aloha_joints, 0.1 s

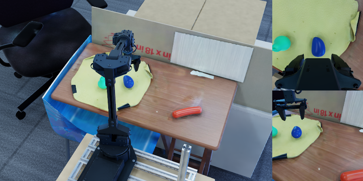R joints 16 9 13 1 71 -23, 301 88 89, 0 0 -100, 62 -79 0, 55. Camera -611 -335 1040, 63 27 -73, 39 -92 0
[0.271, 0.158, 0.228, 0.024, 1.236, -0.405, 0.99]

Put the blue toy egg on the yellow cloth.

done
